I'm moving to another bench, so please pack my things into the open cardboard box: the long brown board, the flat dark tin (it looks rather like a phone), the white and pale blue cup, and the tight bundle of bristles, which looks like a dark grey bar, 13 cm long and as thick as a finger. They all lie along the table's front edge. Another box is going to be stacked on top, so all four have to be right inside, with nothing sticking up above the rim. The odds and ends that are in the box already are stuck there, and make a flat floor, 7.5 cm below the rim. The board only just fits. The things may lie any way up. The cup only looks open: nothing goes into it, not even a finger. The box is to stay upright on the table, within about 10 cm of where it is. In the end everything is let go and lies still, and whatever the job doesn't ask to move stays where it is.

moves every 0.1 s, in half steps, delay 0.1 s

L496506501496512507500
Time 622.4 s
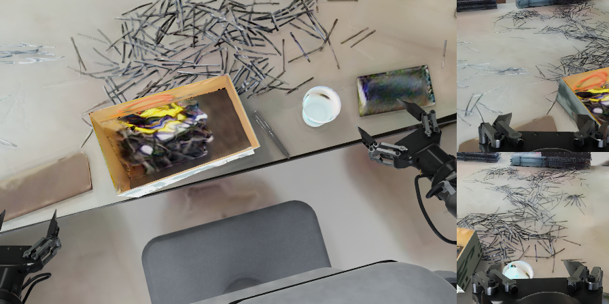C581 R567742307456557569585502552088e614691164 L415748265502560580600498499088e451695123

L493512502490526514500
L485516502486530517500
L484516503488530517500e398458512
L484518503488528517500e401452515
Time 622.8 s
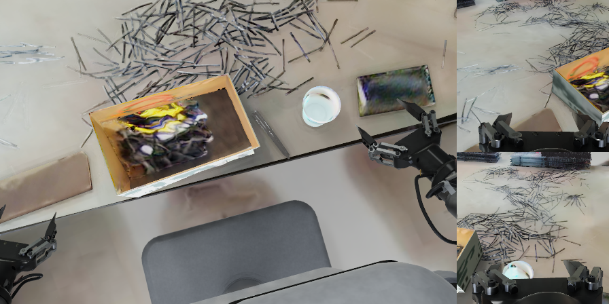C581 R567742307456557569585502552088e614691164 L414750266511566575597508479088e436691125

L485520500486530517500
L487518500486530517500
L483516501488528519500
L487516502488530517500
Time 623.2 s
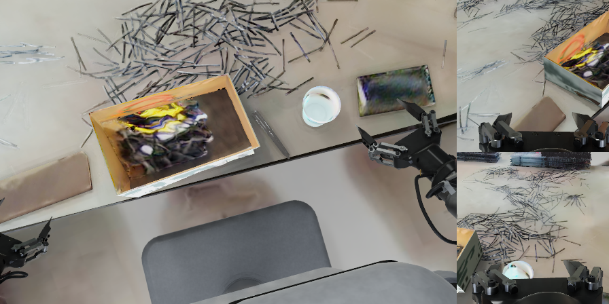C581 R567742307456557569585502552088e614691164 L412754266517574565589517458088e419683130

L487516502488530517500
L484516503488530517500
L486518504486530517500e431456546
L481526507488530517500e431456554
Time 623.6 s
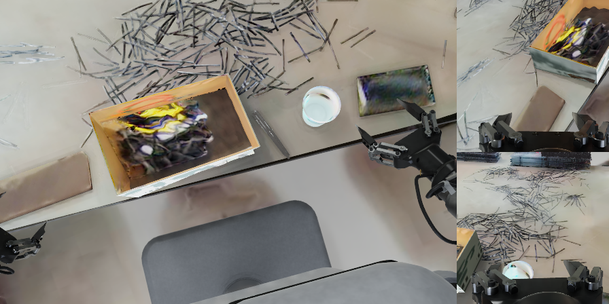C581 R567742307456557569585502552088e614691164 L409757267521581554575522438088e405676139

L481536507488530517500
L479556508486528517500
L477566514486530517500
L474570517487526515500
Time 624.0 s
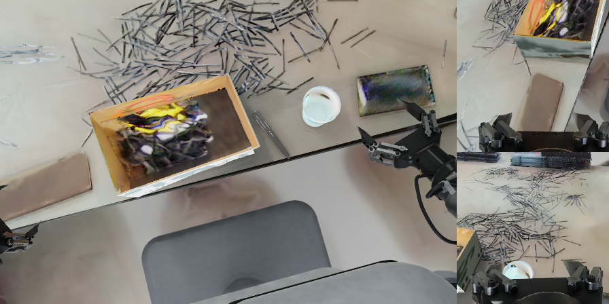C581 R567742307456557569585502552088e614691164 L406765269521587544559525423088e393668150

L472568514490522514500
L476562511490518512500
L484538503494510506500
L487530502494510505500
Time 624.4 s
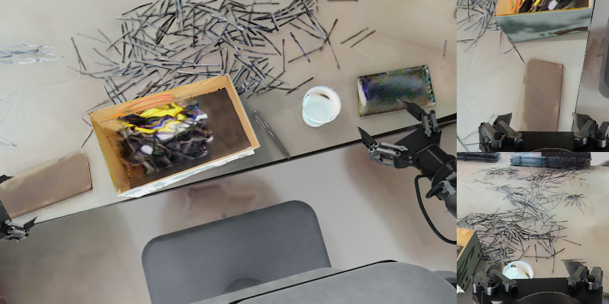C581 R567742307456557569585502552088e614691164 L401776273519591536545524414088e382659169

L490532505494510505500
L486532504494510506500
L490530499494508505500
L490524499496506505500
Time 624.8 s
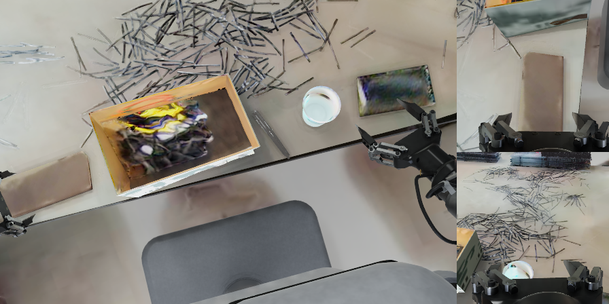C581 R567742307456557569585502552088e614691164 L399782275519593532538523410088e378651183

L492520498497504503500
L496516499497504501500
L494516500
L494514500497504503500
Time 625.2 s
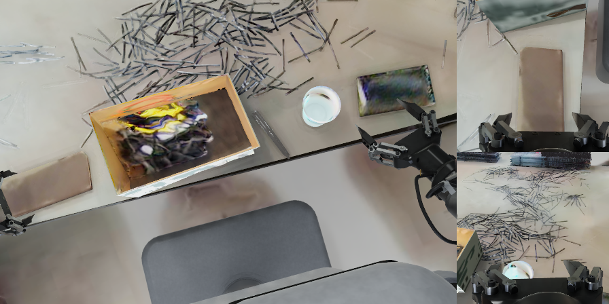C581 R567742307456557569585502552088e614691164 L398786275518594530535523409088e377648191

L494512500
L496508505
L497506501
hold
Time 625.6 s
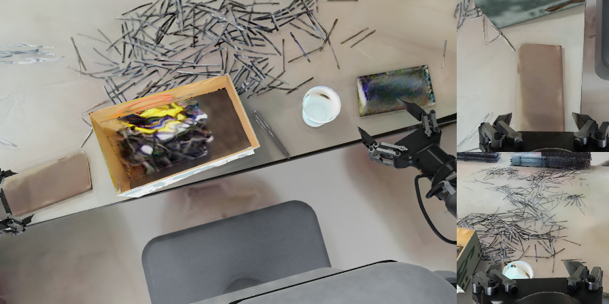C581 R567742307456557569585502552088e614691164 L397787275517594529534522408088e377647195

hold
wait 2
L498520506
L498540508
L497550503
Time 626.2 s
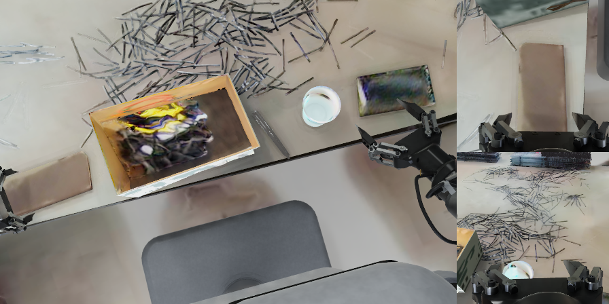C581 R567742307456557569585502552088e614691164 L397791277518594530534523409088e377647200

L496550501
L493532508497500501500
L490514514496498501500
L493508517487500496500
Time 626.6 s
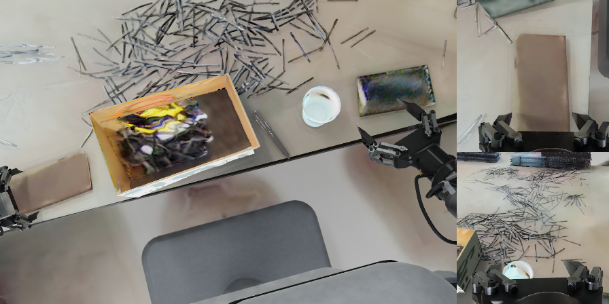C581 R567742307456557569585502552088e614691164 L396797278517594528535521409088e377649211

L495512511478500491500
L491512514473500492500
L491512510473500492500
L491508510487502496460
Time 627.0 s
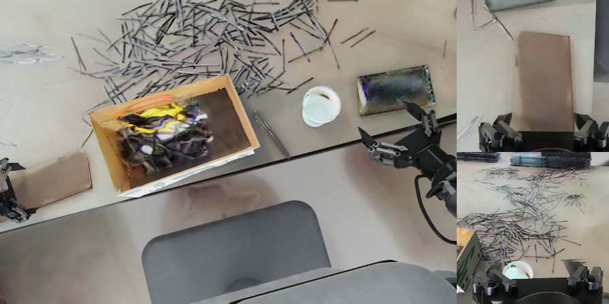C581 R567742307456557569585502552088e614691164 L397800279525596510535501406088e379649221

L490504505497500501460
L494502498499498502460
L497502497499500502460
L497502497499500502460
